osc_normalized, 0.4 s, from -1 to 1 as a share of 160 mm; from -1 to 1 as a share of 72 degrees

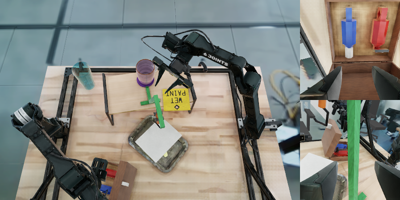R 107 -30 296, -76 59 -28, 52 81 28, 44. L -251 202 153, -4 -17 -98, 97 -22 0, 35. Camera -312 4 1072, 43 1 -91, 1 -100 -1

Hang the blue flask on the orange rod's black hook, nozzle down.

[0.000, 0.000, 0.000, 0.000, 0.000, 0.000, -0.12, 0.002, 0.154, -0.355, 0.000, 0.000, 0.000, 0.11]
